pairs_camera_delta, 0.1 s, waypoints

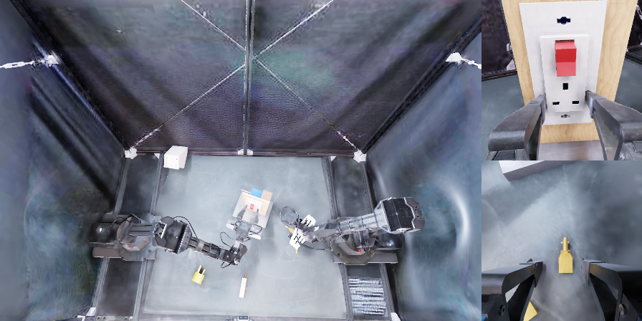R 234 322 1222, -31 19 93, 63 -70 35, 42. L 47 211 1164, 36 -83 42, 93 32 -17, 42. Camera 1251, 1 -44 -90

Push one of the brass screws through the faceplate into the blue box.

R: position x=+2 y=+0 z=+2 rotation rx=-0.4 ry=+0.4 rz=+0.5 grip=-1 | L: position x=+0 y=+0 z=+0 rotation rx=+0.2 ry=-0.2 rz=+0.1 grip=-42
